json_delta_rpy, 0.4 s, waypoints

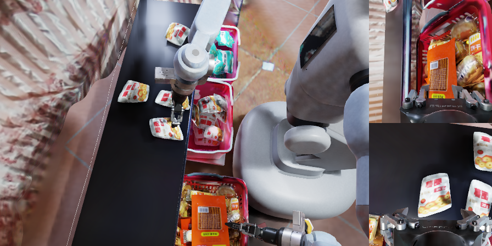R 466 81 137, 19 5 -98, 17 -98 -2, 103. L 205 400 -18, 82 -14 -56, -56 -1 -83, 44. Camera 349 530 1002, 7 -44 -90, -99 -16 0

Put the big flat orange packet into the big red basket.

{"right": {"position": {"x": 0.0, "y": -0.1, "z": 0.1}, "rotation": {"roll": 0.0, "pitch": -0.1, "yaw": 0.0}}, "left": {"position": {"x": -23.4, "y": -1.7, "z": 75.9}, "rotation": {"roll": -0.3, "pitch": 0.7, "yaw": 0.1}, "grip": 0.77}}
